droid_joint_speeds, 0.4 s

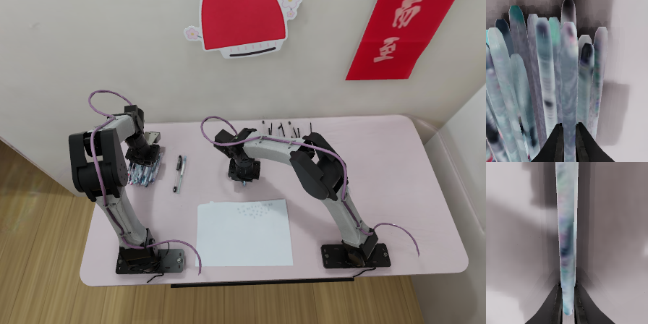R joints 50 131 97 -57 1 58, 274 17 14, 0 -2 -100, -14 -99 1, 8. L joints 8 112 72 -50 0 17, 339 358 32, -1 0 -100, -16 -99 0, 8. Camera -160 25 934, 48 0 -88, -2 -100 -1

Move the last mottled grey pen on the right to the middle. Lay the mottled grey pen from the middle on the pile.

[0.00, -0.01, -0.01, -0.01, 0.03, 0.01, 0.74, 0.00, -0.01, 0.02, -0.03, 0.01, 0.00, 0.75]
